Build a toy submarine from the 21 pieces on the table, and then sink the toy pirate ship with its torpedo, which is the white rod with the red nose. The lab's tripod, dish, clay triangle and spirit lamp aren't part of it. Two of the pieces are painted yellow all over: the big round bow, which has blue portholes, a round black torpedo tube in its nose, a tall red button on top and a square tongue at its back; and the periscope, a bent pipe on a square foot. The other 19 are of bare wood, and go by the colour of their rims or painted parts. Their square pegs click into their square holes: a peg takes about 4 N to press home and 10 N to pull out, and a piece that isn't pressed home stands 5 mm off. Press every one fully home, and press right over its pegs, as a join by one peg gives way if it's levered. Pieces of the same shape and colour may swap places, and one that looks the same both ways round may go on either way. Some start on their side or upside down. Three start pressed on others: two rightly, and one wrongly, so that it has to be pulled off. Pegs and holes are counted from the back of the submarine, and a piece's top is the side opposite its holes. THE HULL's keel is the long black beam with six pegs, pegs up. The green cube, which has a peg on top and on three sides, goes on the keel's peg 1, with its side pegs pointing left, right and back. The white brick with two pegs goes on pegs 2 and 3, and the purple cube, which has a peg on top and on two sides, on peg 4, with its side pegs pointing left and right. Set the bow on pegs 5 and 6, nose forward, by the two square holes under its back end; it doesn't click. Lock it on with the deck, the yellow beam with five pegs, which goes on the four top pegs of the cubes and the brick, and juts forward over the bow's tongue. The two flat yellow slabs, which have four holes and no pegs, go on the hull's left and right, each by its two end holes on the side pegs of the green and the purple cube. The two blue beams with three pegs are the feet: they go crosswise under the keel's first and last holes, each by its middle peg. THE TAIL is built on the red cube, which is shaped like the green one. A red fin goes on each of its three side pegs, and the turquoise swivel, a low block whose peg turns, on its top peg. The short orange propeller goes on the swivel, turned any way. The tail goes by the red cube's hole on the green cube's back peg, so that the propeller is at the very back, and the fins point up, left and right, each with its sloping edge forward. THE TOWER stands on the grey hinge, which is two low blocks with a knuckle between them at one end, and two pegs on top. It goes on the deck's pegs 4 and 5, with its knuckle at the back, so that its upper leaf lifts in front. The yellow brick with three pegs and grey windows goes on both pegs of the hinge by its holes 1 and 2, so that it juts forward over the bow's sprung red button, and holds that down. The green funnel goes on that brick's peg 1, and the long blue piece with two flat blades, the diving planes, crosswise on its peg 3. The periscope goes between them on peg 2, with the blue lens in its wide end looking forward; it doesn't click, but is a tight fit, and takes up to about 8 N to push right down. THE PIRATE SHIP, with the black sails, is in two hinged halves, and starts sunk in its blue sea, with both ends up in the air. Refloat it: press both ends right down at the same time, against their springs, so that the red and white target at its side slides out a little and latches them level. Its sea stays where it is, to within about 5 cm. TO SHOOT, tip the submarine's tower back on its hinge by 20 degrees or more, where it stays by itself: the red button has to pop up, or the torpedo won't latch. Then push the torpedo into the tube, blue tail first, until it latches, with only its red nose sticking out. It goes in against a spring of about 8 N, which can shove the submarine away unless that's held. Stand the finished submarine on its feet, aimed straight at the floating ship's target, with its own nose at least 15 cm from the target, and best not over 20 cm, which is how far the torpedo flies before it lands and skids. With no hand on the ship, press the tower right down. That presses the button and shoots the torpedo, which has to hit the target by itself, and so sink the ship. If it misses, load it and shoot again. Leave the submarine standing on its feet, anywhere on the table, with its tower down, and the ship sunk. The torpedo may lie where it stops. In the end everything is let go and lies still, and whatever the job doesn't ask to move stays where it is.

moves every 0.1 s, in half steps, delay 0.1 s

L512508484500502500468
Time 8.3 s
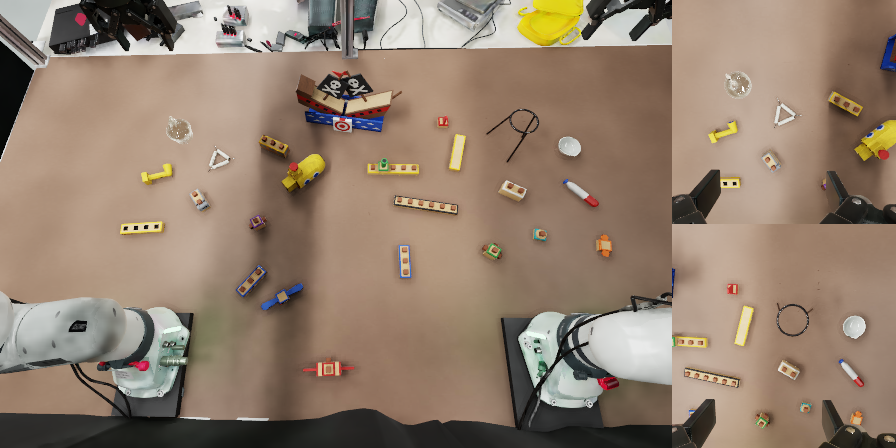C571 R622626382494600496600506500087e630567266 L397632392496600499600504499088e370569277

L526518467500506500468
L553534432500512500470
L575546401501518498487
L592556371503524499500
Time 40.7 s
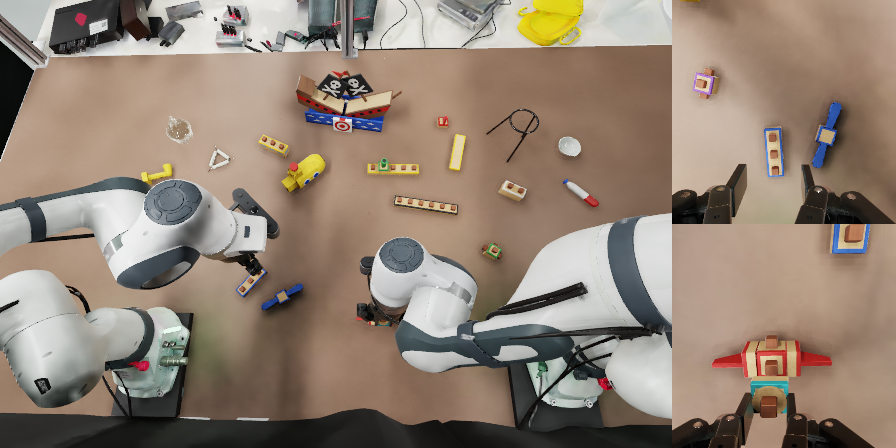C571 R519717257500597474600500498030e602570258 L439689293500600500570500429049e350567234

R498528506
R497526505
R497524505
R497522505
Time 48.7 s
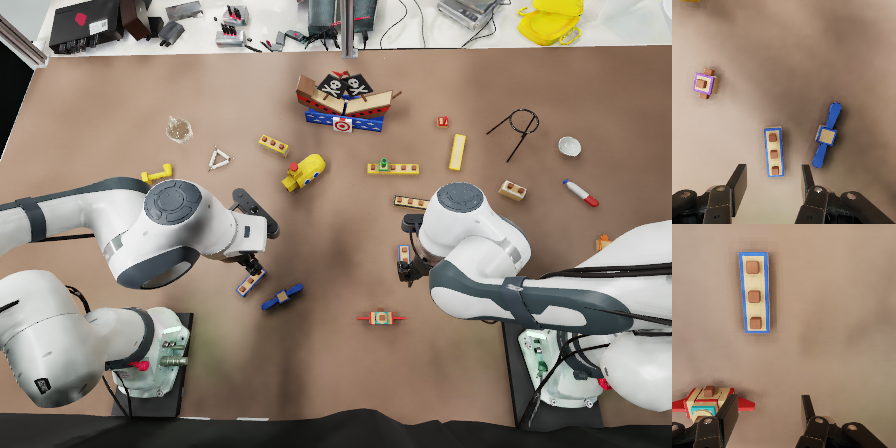C571 R546709281501597476600499498055e618565245 L439689293500600500570500429049e350567234

R671492581498508503500
R669492582498508503500
R670492583499506502500
R672492584499506502500
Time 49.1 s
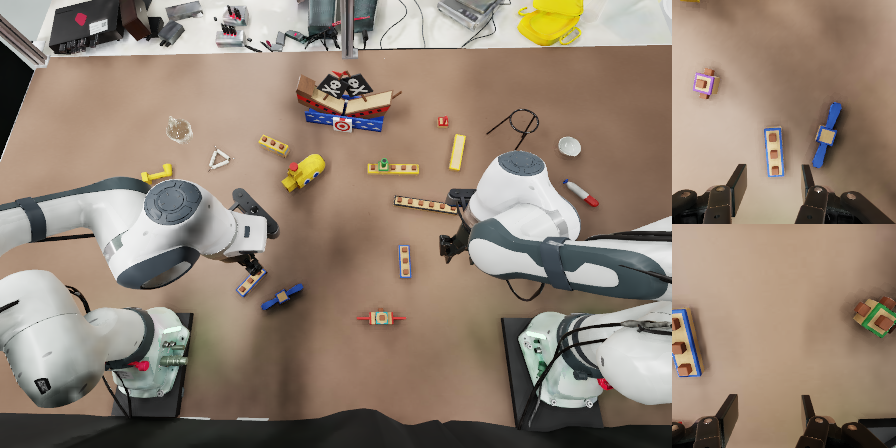C571 R568709293499597475600499494055e623565240 L439689293500600500570500429049e350567234

R670492583499506502500
R672494577499506502500
R672494572497506501500
R675496557496506502500
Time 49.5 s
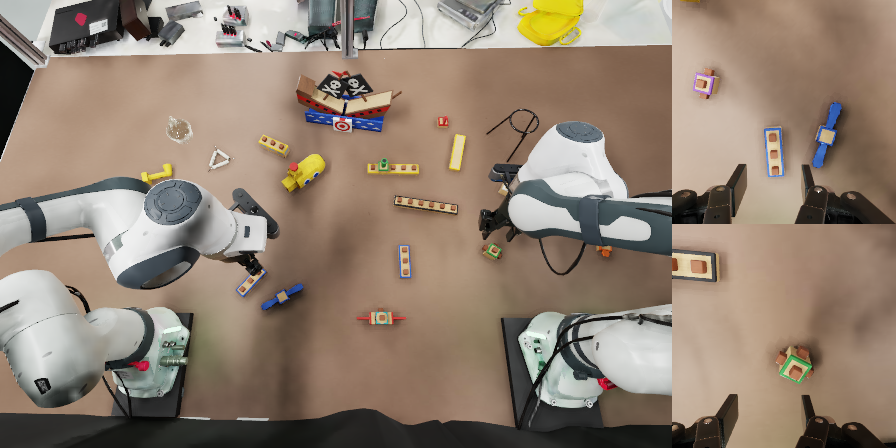C571 R593709308498597476599500490055e626565241 L439689293500600500570500429049e350567234

R677498546496506502500
R680500527495506504500
R682504512493506503500
R682506493493504503500
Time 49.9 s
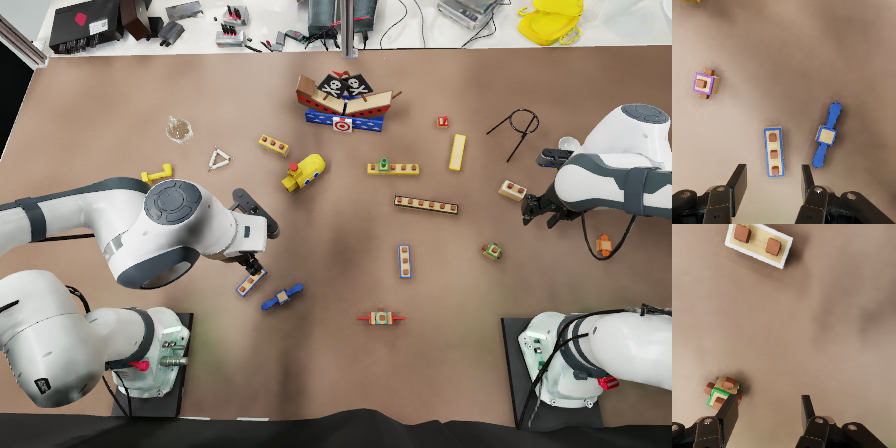C571 R624709317497597477599500485055e630564243 L439689293500600500570500429049e350567234

R682508483493504503500
R682508476493504503500
R680508475493504503500
R665510475494502501500
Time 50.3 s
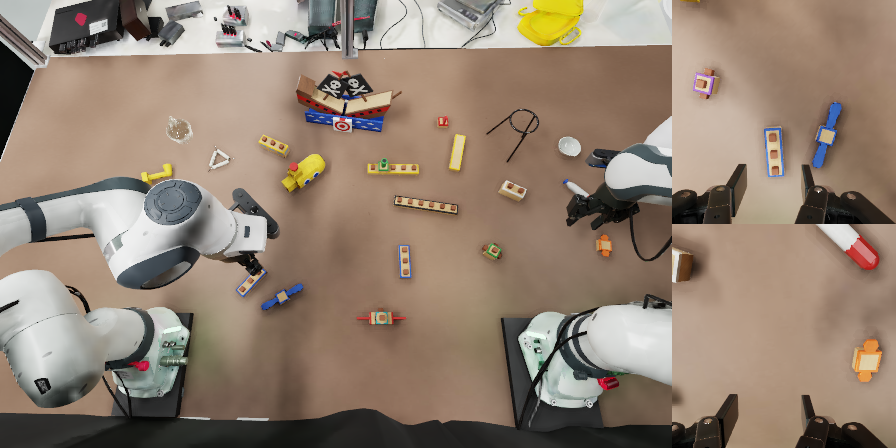C571 R652709315496597477598500482055e633564245 L439689293500600500570500429049e350567234

R654514478494502501500
R625522483
R606532487
R570542495
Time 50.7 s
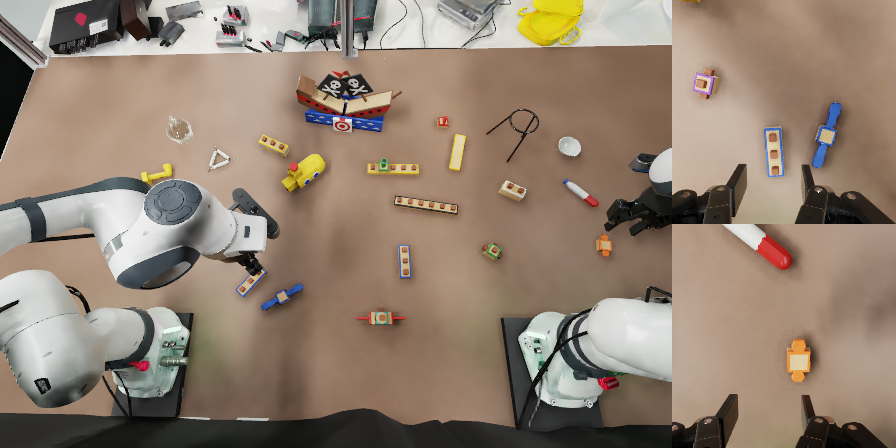C571 R674710312495597476598500480055e637565249 L439689293500600500570500429049e350567234

R542550498
R522540500
R512528500
R509514501
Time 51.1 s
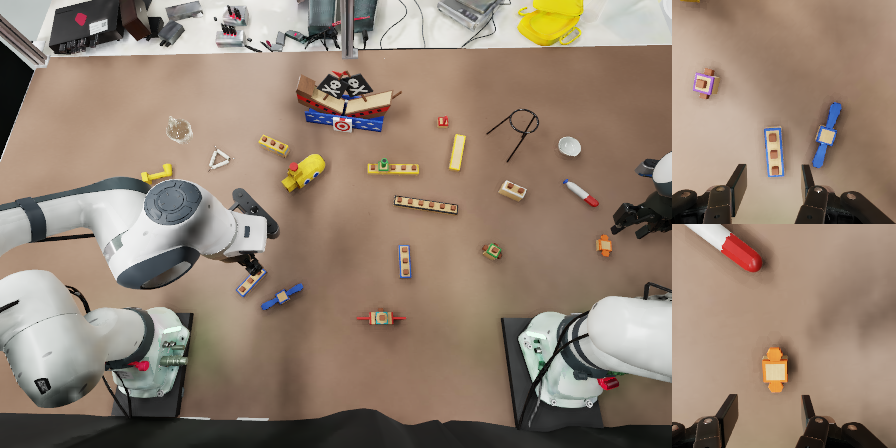C571 R680716311495597475598499480055e640566256 L439689293500600500570500429049e350567234

R508506503
R506502502
R504502500
R504504500
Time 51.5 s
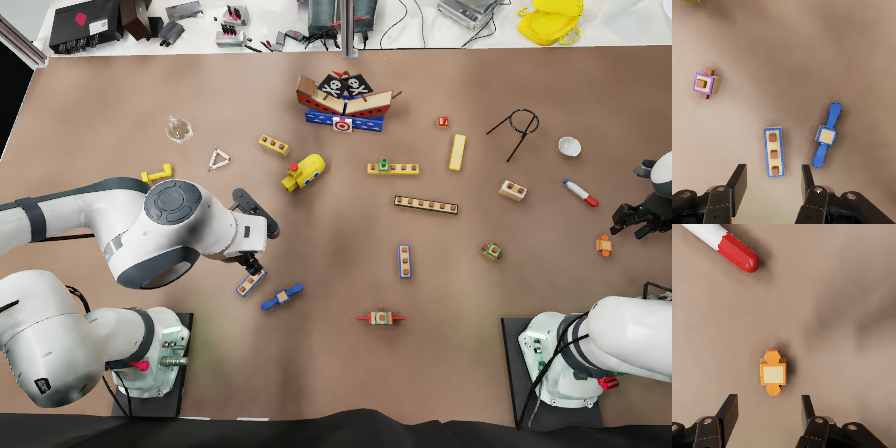C571 R681716311496597475598499480055e640566258 L439689293500600500570500429049e350567234

R503504499
R503504499
R503504499
hold
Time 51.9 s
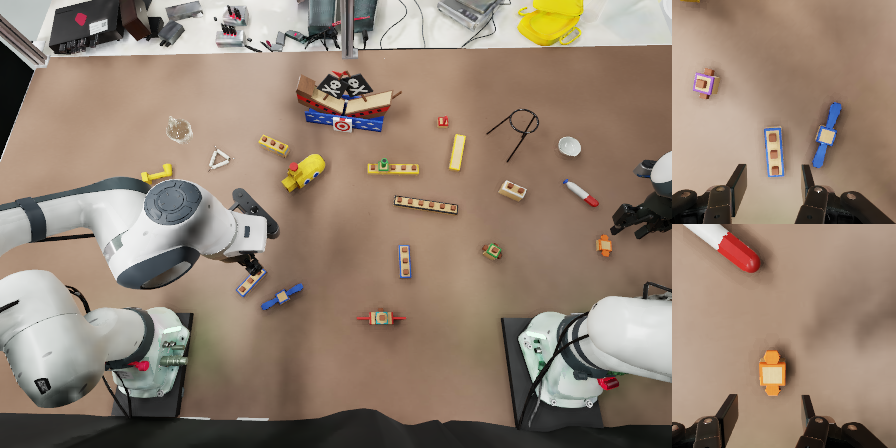C571 R681717311496597475598500481055e641566258 L439689293500600500570500429049e350567234

hold
hold
hold
hold
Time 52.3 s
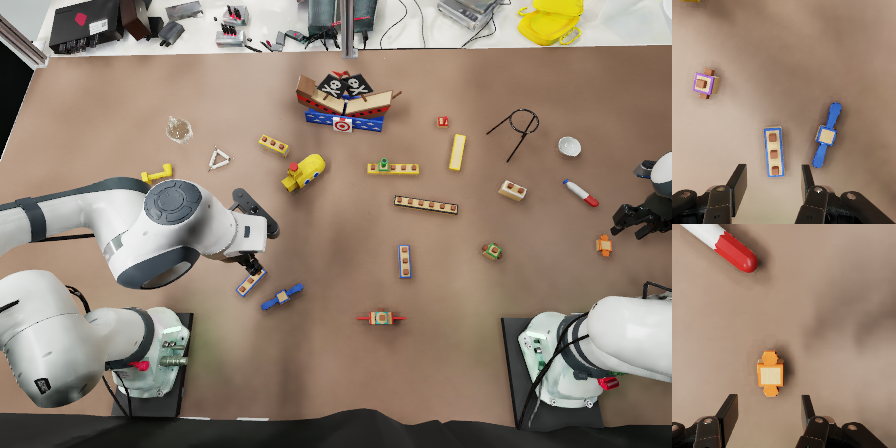C571 R682717311496597474598499481055e641566259 L439689293500600500570500429049e350567234

hold
R497510498
R496522495
R494534491
R491542487
R488544485
R488542485
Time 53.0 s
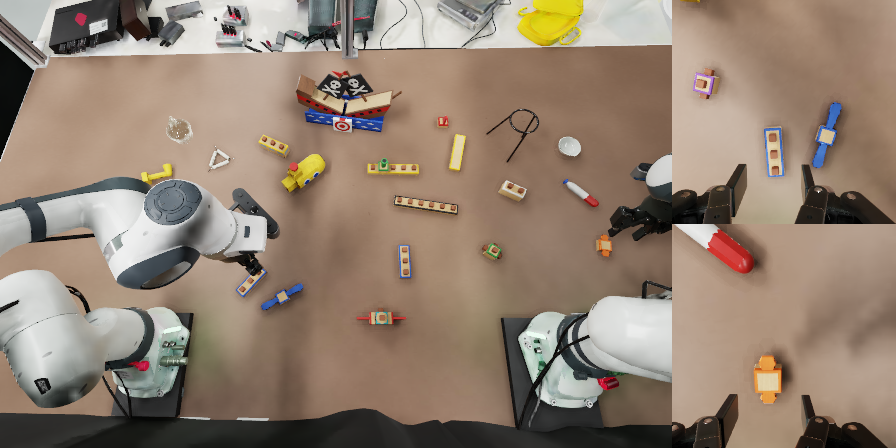C571 R682721311496597475598499481055e642567262 L439689293500600500570500429049e350567234

R488538485
R490534486
R489532488
R489530488
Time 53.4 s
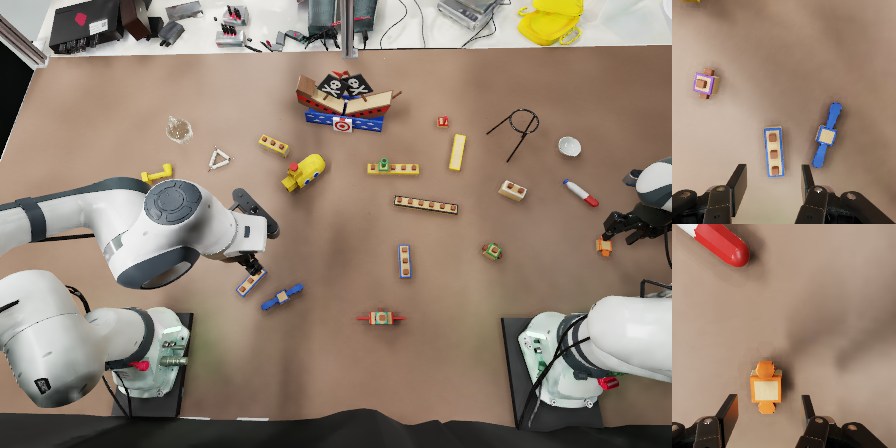C571 R682726309496597474598499482055e644569267 L439689293500600500570500429049e350567234

R489528488
R489526488
R488518490
R488516490
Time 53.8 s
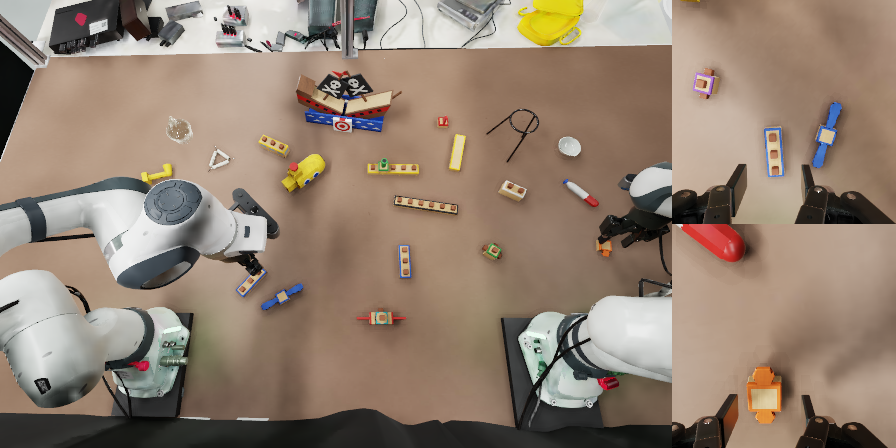C571 R682730309496597474598499482055e645570271 L439689293500600500570500429049e350567234

R487516491
R487514491
R487514491
R487512491
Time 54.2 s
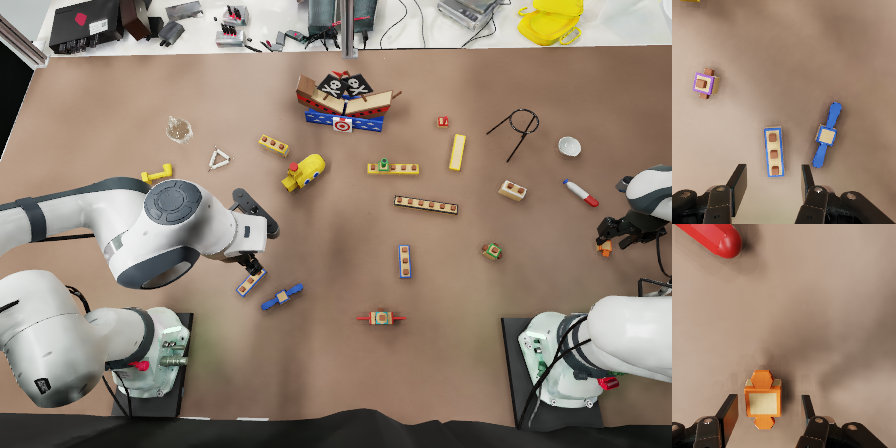C571 R682732308496597474598499482055e645571273 L439689293500600500570500429049e350567235

R487510491
R485508493
R487504494
R487502494
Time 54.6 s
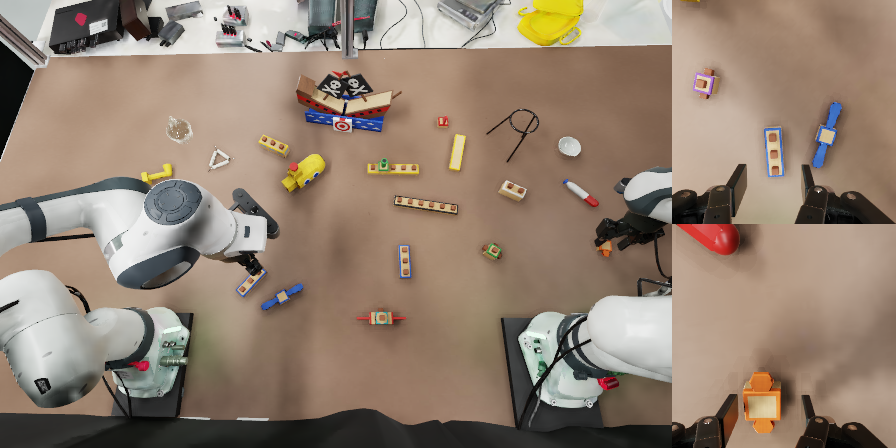C571 R681734308496596474598499482055e646571274 L439689293500600500570500429049e350567235

R487502494
R487502494501500503460
R489500495501500503460
R489500498502500501460
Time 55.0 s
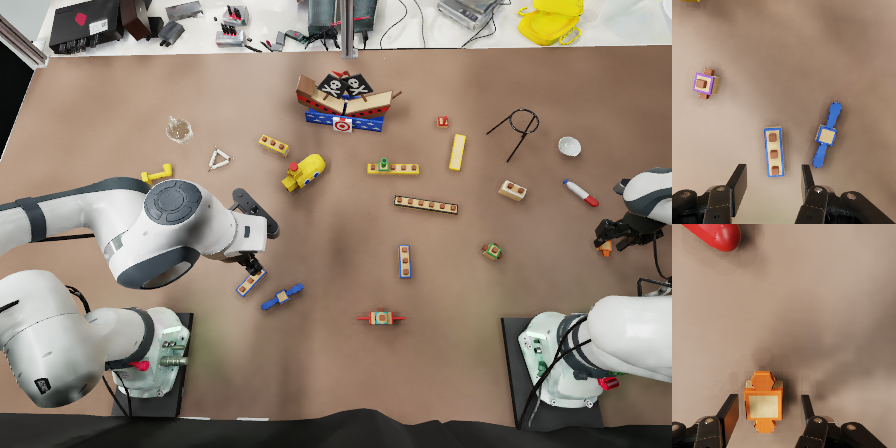C571 R681734307496596474598499481054e646571274 L439689293500600500570500429049e350567235

R493498500502500501461
R494498501502500501469
R494498501502500501469
R494498501502500501469
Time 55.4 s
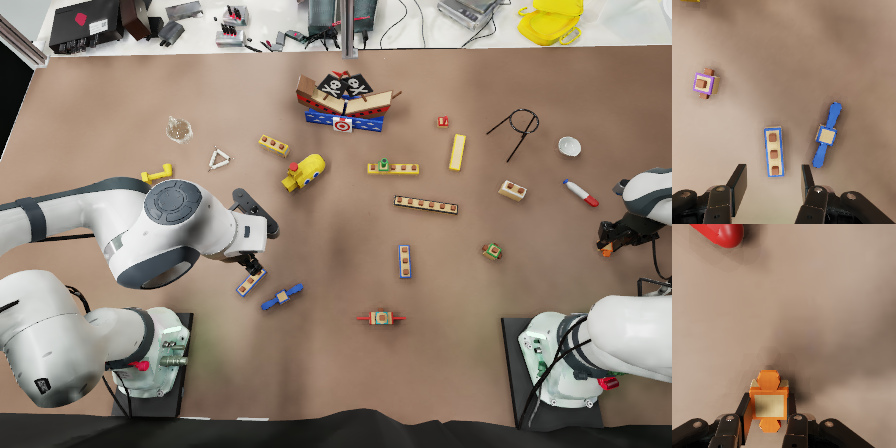C571 R680734307495596474598500481031e646571274 L439689293500600500570500429049e350567235

R494498501
R494498501
R494498501
R494498501
R494498501
R494498501
R494498501
R494498501
R494498501
R494498501
R494498501
R494498501
R494474501
R494450501
R461418506503494499490
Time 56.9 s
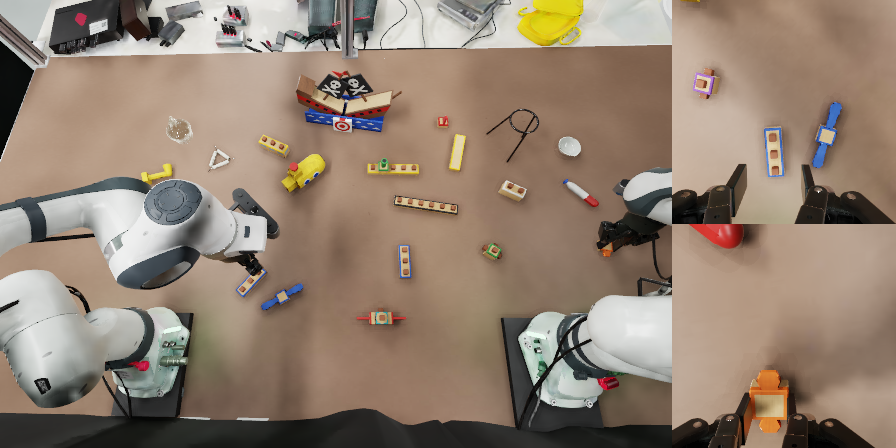C571 R680734307495597474598500481031e645571273 L439689293500600500570500429049e350567235

R428390509502488501490
R375390513504474500490
R337402517506466499490
R312422515507456497490
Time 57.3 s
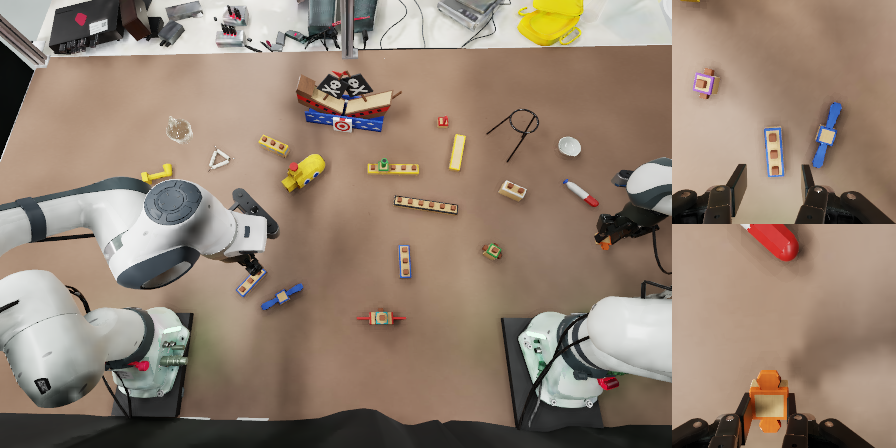C571 R671724311494597476599503488031e640567262 L439689293500600500570500429049e350567235

R303440514507452497490
R304452510507448497490
R307456509506446499490
R310458493506442499490
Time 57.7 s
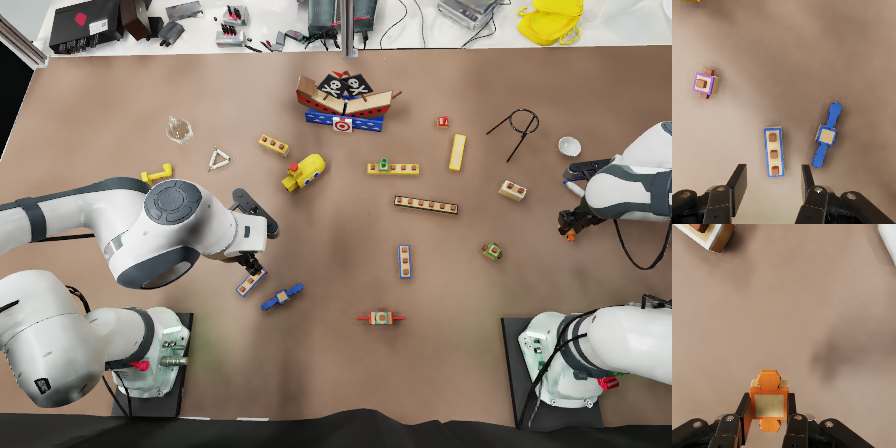C571 R642716314501598480599503516031e632565248 L439689293500600500570500429049e350567235

R312458479506438499490
R316460454505436496490
R322460434505434496490
R331462411503432495490
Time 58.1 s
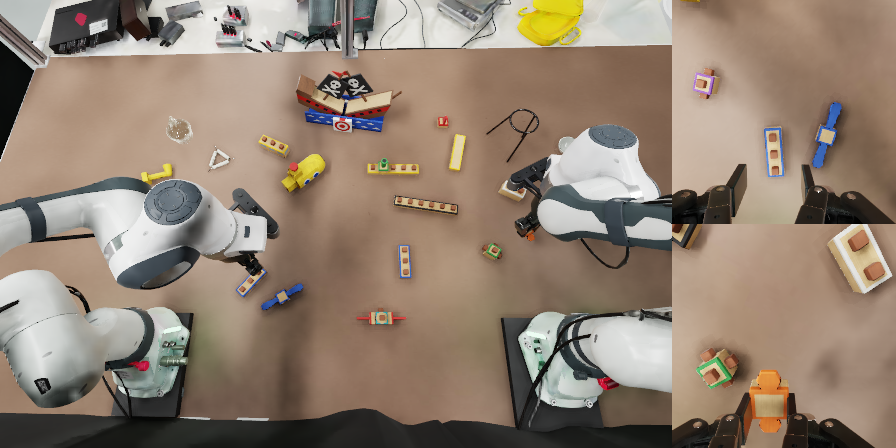C571 R612713312507598484588502548031e629565241 L439689293500600500570500429049e350567235

R339462399503432495490
R344464391503432495490
R345464389502432494490
R345464389500434493490
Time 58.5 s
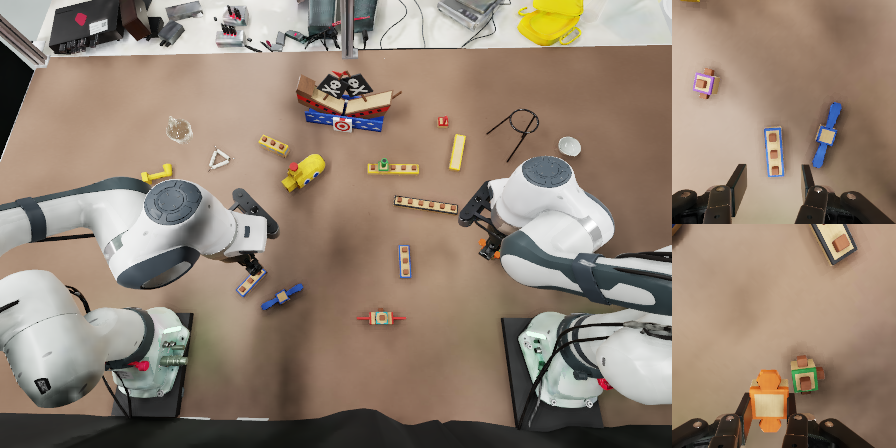C571 R587710298513599489565500576031e629565234 L439689293500600500570500429049e350567235

R341464392498436492490
R335464394496440491490
R330470394493444488490
R329478393491450487490
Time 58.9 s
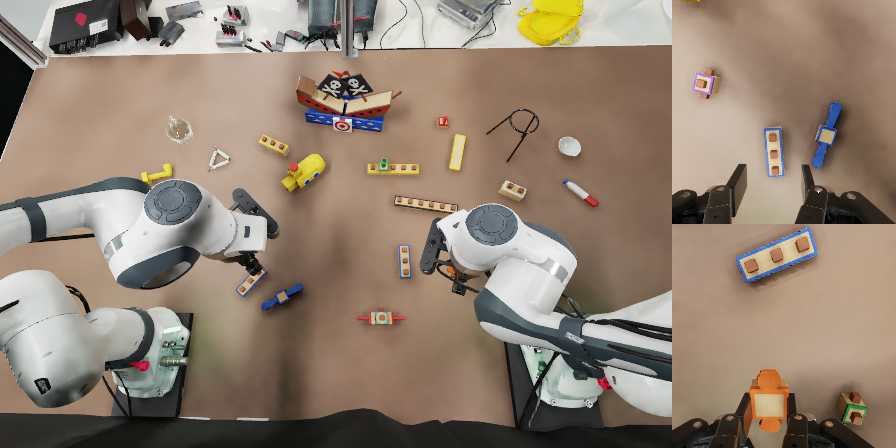C571 R564706283518598497534496594031e628565232 L439689293500600500570500429049e350567235

R328484395490454486490
R342492406491460485490
R351498417494466484490
R381516438495478485490
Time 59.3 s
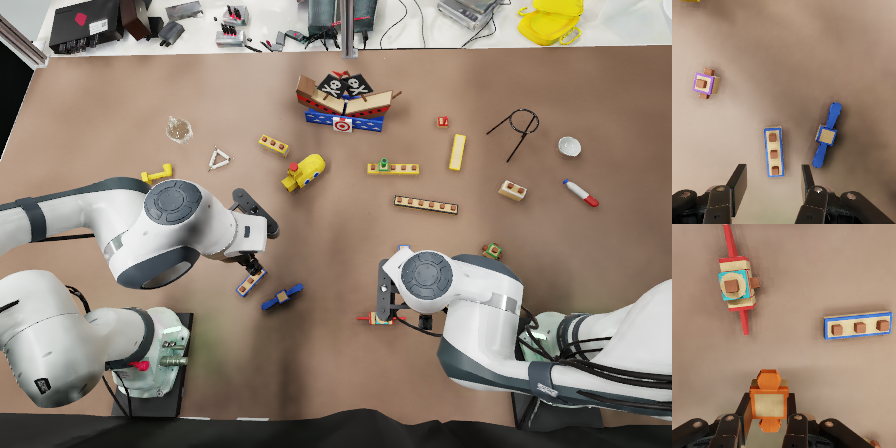C571 R541703266521598499509499600031e619566240 L439689293500600500570500429049e350567235

R403532452498486489490
R440542476499492490490
R467546493501496491490
R481532504504500493490
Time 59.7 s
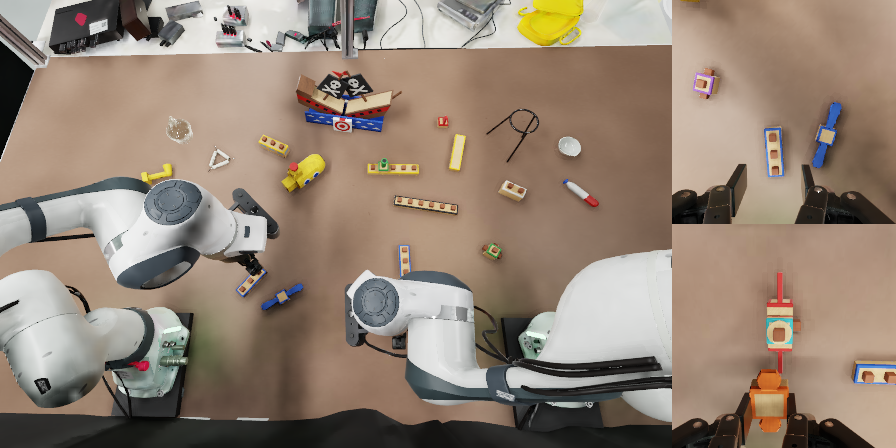C571 R529706258524597498500502600031e607568250 L439689293500600500570500429049e350567235

R485516509507500497490
R485502512508500498490
R486494515510500499490
R486494515510500499490
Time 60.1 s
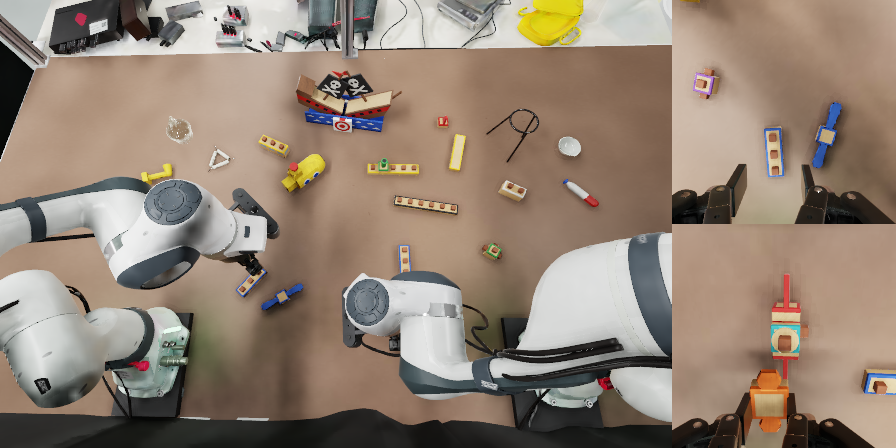C571 R528711257526596496500505600031e603570255 L439689293500600500570500429049e350567235

R486494515510502499490
R489496510507502497490
R495498504
hold
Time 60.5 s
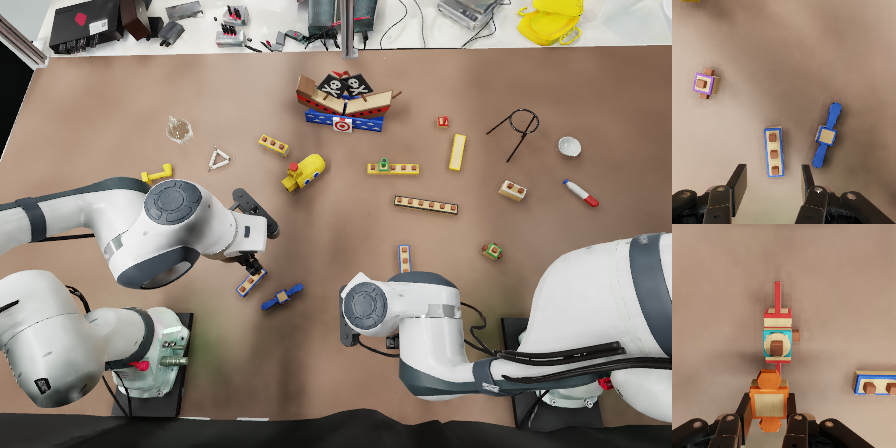C571 R526710258525597499500501600031e602570254 L439689293500600500570500429049e350567235

hold
hold
hold
hold
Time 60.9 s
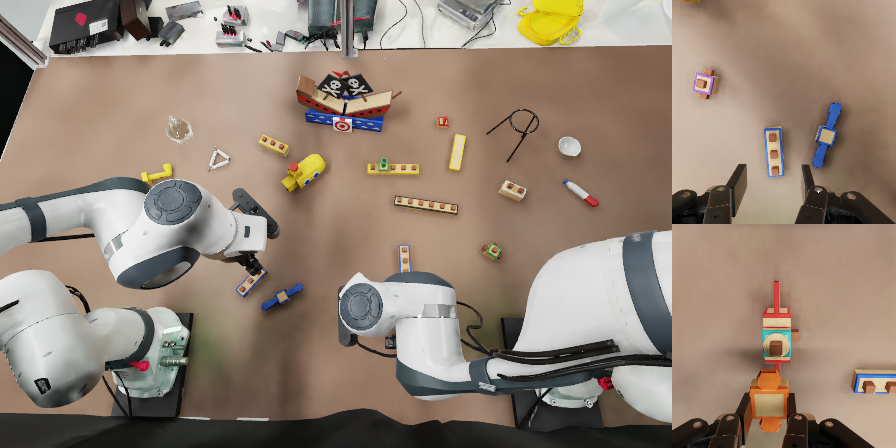C571 R526710258527596499501500600031e601570255 L439689293500600500570500429049e350567235

hold
Re504498498
R500498500e505498496
R497498501e505498496
Re505498496
hold
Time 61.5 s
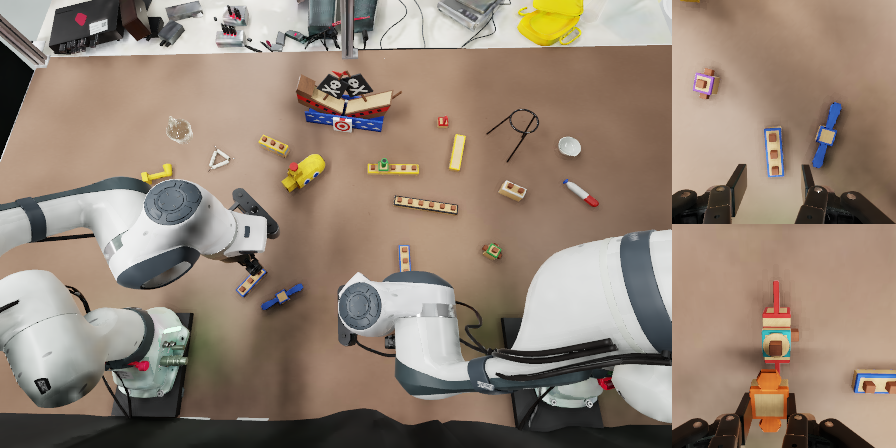C571 R526710258527596499501501600031e601570255 L439689293500600500570500429049e350567235

hold
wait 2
R493504500
R483510501
R475514503
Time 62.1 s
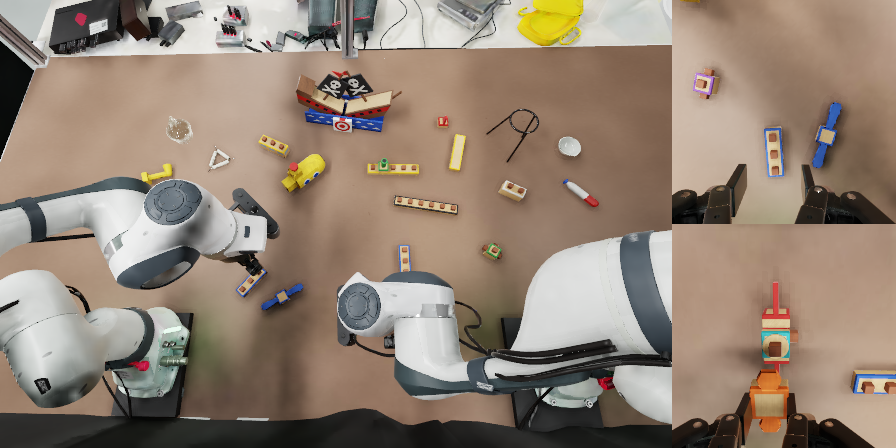C571 R526710258527596500501500600031e601570255 L439689293500600500570500429049e350567235

R472518503
R472520503
R475520503
R480518501
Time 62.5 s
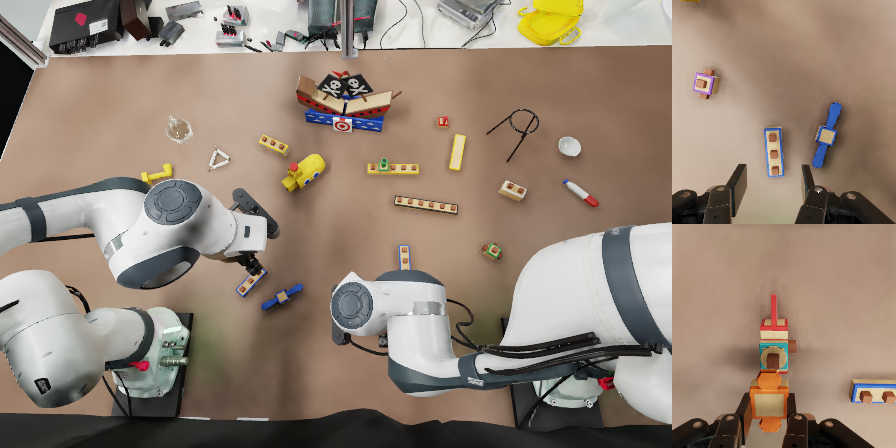C571 R522712259527596500500500600031e598572257 L439689293500600500570500429049e350567235

R483514501
R488510500
R493506500
R496502500
